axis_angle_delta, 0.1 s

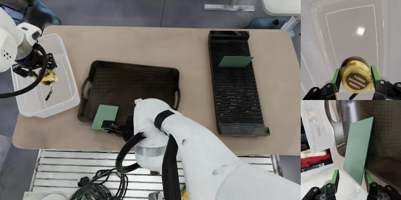R 311 194 47, 21 84 -50, -12 -48 -87, 52. L 513 451 80, 0 0 -100, 40 -92 0, 62. Camera 150 18 759, 37 1 -93, 3 -100 0

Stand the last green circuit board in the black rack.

right position: 0.0 0.0 0.0; rotation: -0.59 -0.40 -0.70 0.2; gripper: 1.1
left position: 0.1 0.0 -2.9; rotation: 0.00 -0.93 -0.36 0.1; gripper: 2.3
